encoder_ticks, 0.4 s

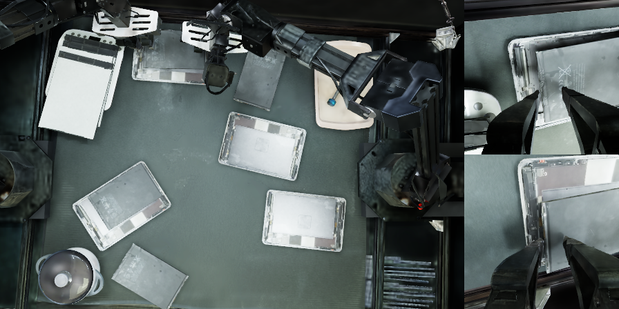R joints -37 40 -20 11 56 -128, 319 13 38, 2 28 -96, 5 96 28, 20. L joints 53 24 9 -15 49 -25, 326 157 33, -3 -25 -97, -6 -96 26, 22. Camera 6 -12 840, 7 -6 -100, 0 -100 6
1627,2501,1820,2172,2680,591,20,2646,2325,2150,1873,2609,1761,22

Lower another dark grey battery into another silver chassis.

1650,2498,1828,2179,2658,594,18,2635,2330,2147,1861,2598,1763,20
